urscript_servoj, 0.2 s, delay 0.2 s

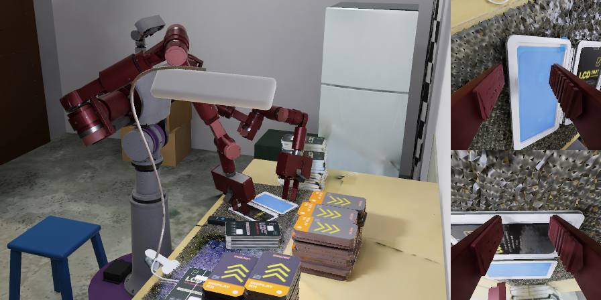R joints 29 103 -64 -95 157 12 161, 426 -96 31, 14 27 -95, -89 45 0, 44. L joints 22 87 -26 -63 -74 84 -27, 572 47 42, -4 -39 -92, -42 -83 37, 45. Camera 949 -1674 865, -32 88 -34, 94 35 0
servoj([0.5077, 1.7972, -1.1231, -1.6586, 2.7376, 0.2069, 2.8065]) # right
rq_move(132) # right
servoj([0.3852, 1.5249, -0.4614, -1.1016, -1.2986, 1.4618, -0.4767]) # left
rq_move(131) # left

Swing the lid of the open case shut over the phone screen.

servoj([0.4957, 1.8040, -1.1299, -1.6546, 2.7361, 0.1961, 2.8085]) # right
rq_move(133) # right
servoj([0.3906, 1.5263, -0.4583, -1.0978, -1.2954, 1.4552, -0.4738]) # left
rq_move(133) # left
